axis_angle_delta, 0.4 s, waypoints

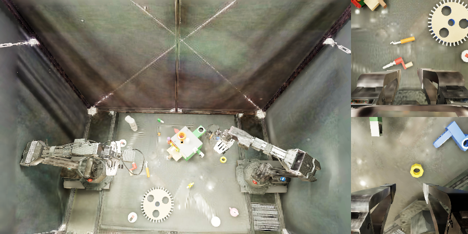R 117 -265 165, -7 0 -100, 71 -71 -5, 39. L 2 254 275, 0 -29 -96, -100 0 0, 24. Camera -223 0 1250, 44 0 -90, 2 -100 1

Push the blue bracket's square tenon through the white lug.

right position: 8.8 -1.1 -8.0; rotation: -0.27 0.31 -0.91 29.8; gripper: 3.8
left position: 0.0 0.0 0.0; rotation: -0.77 0.46 0.44 0.1; gripper: 2.4
